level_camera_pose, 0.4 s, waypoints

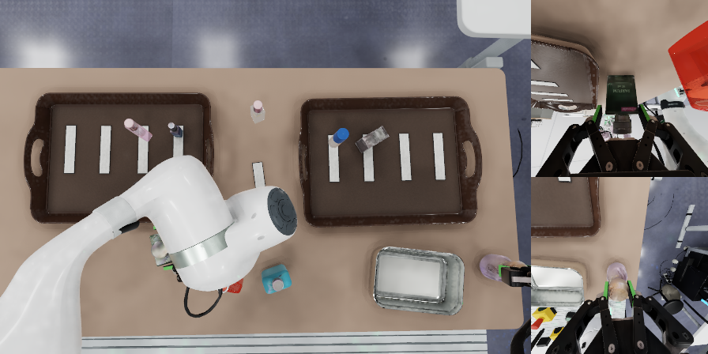R 518 760 -111, 0 100 1, 100 0 -1, 42. L -183 777 -62, -64 75 -18, 26 0 -97, 78. Camera 854, 3 99 10, 100 -3 0
R630690222500600501600500499042 L454694234436575482526500403078

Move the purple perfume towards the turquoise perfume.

R626683222499600501600501500002 L455682236436575483526500403047
